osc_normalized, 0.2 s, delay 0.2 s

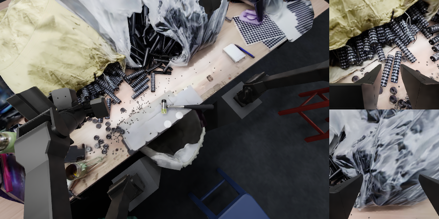R 352 -305 268, 73 1 -68, 2 -100 0, 86. L 332 267 138, 55 -22 -80, -39 -92 -1, 28. Camera 47 123 603, 22 -16 -96, -60 -80 0

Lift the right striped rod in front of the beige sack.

[0.000, 0.000, 0.000, 0.000, 0.000, 0.000, -1.00, -0.006, -0.020, -0.077, 0.002, 0.024, -0.044, 0.37]
